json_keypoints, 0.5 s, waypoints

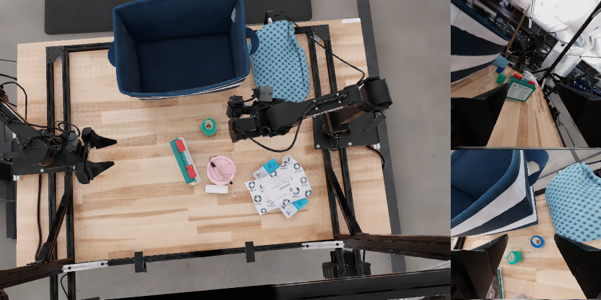R 83 -175 187, 66 27 -70, -2 -93 -37, 80. L -50 240 204, 2 -100 1, -85 -1 53, 80. Camera -298 -73 1479, 18 -2 -98, -9 -100 0
{"right": {"points": [3.7, -207.4, 271.4, 83.6, -128.8, 205.6, 82.0, -221.4, 168.7]}, "left": {"points": [-52.2, 359.9, 202.9, -92.0, 239.3, 230.6, -7.5, 240.5, 177.6]}}

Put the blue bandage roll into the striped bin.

{"right": {"points": [3.1, -97.5, 175.9, 92.2, -90.5, 81.5, 42.4, -177.1, 81.0]}, "left": {"points": [-52.1, 359.9, 202.9, -91.9, 239.3, 230.6, -7.4, 240.5, 177.6]}}
